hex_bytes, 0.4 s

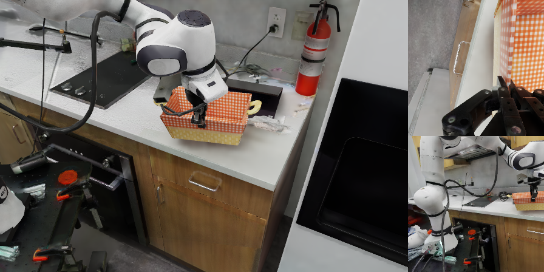R -7 530 731, 3 97 23, 19 -24 95, 6. Camera 836, 0 62 78, 100 0 0

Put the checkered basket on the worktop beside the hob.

8018077F9800800800FEB
